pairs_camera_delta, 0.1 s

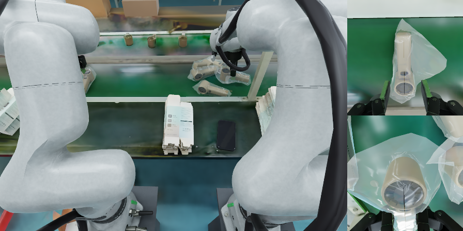R 328 -220 994, 20 65 73, 25 -76 60, 27. L -513 -240 973, 3 53 85, -100 1 3, 51. Camera 717, -3 -59 -80

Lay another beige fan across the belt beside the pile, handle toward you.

R: position x=-20 y=-35 z=-64 rotation rx=-0.3 ry=+2.2 rz=+3.7 grip=-27 | L: rotation rx=-0.1 ry=+0.0 rz=+0.1 grip=-1
